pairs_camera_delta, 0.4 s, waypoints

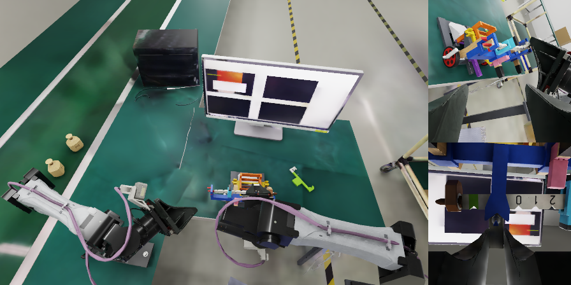R 123 135 694, 9 -16 98, -100 -2 9, 16. L -77 187 668, 66 -53 53, 50 -21 -84, 67. Camera 869, 0 -61 -79

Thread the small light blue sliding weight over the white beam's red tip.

R: position x=-1 y=+3 z=+3 rotation rx=+0.1 ry=+0.4 rz=-0.4 grip=-16 | L: position x=+0 y=+0 z=+0 rotation rx=+0.0 ry=-0.1 rz=+0.0 grip=-1
